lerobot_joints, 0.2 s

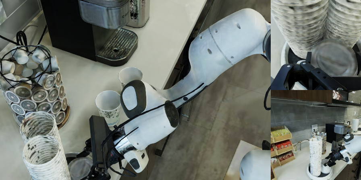R joints 107 -34 -99 -134 -146 181 -81, 521 202 94, 58 50 -64, 65 -76 -1, 79. Camera 155 507 996, 32 -55 -77, -86 -50 0
{"j1.pos": 106.7, "j2.pos": -34.4, "j3.pos": -98.9, "j4.pos": -133.6, "j5.pos": -146.3, "j6.pos": 180.6, "j7.pos": -81.2, "grip.pos": 90}

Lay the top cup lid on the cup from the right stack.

{"j1.pos": 93.0, "j2.pos": -29.5, "j3.pos": -86.9, "j4.pos": -137.3, "j5.pos": -143.3, "j6.pos": 183.5, "j7.pos": -79.6, "grip.pos": 44}
